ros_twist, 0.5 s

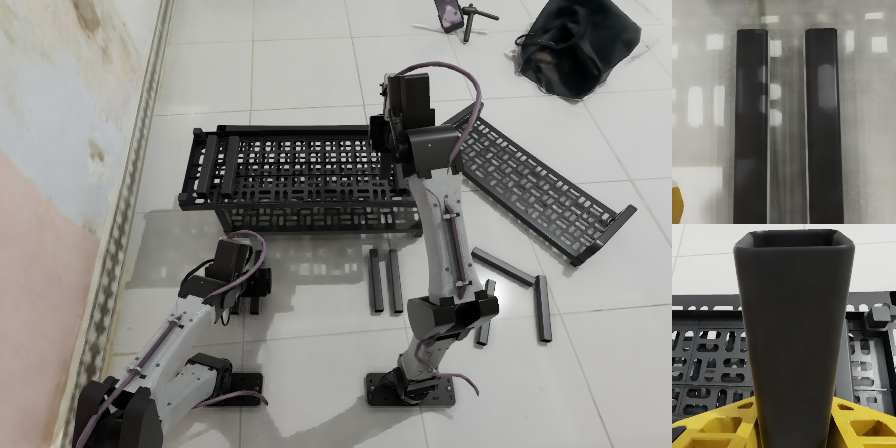R 430 -149 393, 78 6 -62, 6 -100 -3, 22. L 243 179 78, 51 2 -86, 1 -100 -1, 92. Camera -117 -35 940, 51 -1 -86, 0 -100 2

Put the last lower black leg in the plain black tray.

right_twist: {linear: {x: -0.022, y: 0.009, z: -0.091}, angular: {x: -0.08, y: 0.18, z: -0.03}}
right_gripper: {position: 0.019}
left_twist: {linear: {x: -0.002, y: -0.002, z: -0.008}, angular: {x: -0.01, y: 0.01, z: -0.01}}
left_gripper: {position: 0.092}
